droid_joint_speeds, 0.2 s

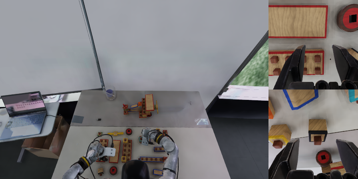R joints -91 -39 96 24 -28 -17 56, 394 -109 59, 48 -16 -87, 31 95 0, 50. L joints -55 91 -57 -27 -23 29 -67, 212 185 79, -2 -24 -97, -100 8 0, 37. Camera -67 -1 1086, 65 -1 -76, -3 -100 -2

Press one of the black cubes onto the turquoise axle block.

[0.00, 0.01, 0.02, 0.03, -0.01, 0.00, -0.04, 0.39, 0.00, 0.00, 0.00, 0.00, 0.00, 0.00, 0.00, 0.55]
